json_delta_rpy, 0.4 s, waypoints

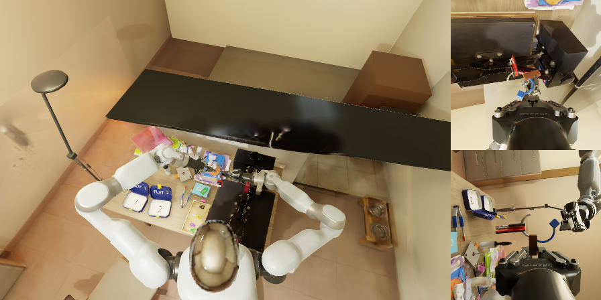R 499 -24 335, 22 98 -4, 11 2 99, 17. L 477 12 404, 1 -80 -60, 95 -19 26, 0. Camera -101 -20 1455, 56 -2 -83, -2 -100 1

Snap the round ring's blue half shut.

{"right": {"position": {"x": 0.2, "y": -0.2, "z": 0.2}, "grip": 0.01}, "left": {"position": {"x": -0.6, "y": -10.6, "z": -6.0}, "rotation": {"roll": -0.6, "pitch": 0.5, "yaw": 0.2}}}
